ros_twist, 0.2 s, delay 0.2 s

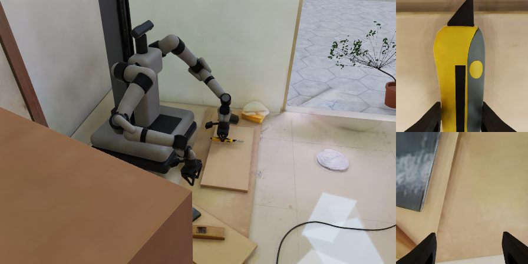R 389 -344 167, 18 -2 -98, 10 100 0, 53. L 393 168 68, 0 1 -100, -14 99 1, 32. Camera 818 -1526 1309, -27 78 -56, 94 33 0

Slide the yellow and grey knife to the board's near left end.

right_twist: {linear: {x: 0.000, y: 0.000, z: 0.000}, angular: {x: 0.00, y: 0.00, z: 0.00}}
right_gripper: {position: 0.054}
left_twist: {linear: {x: 0.043, y: -0.101, z: -0.047}, angular: {x: -0.02, y: -0.02, z: 0.00}}
left_gripper: {position: 0.000}
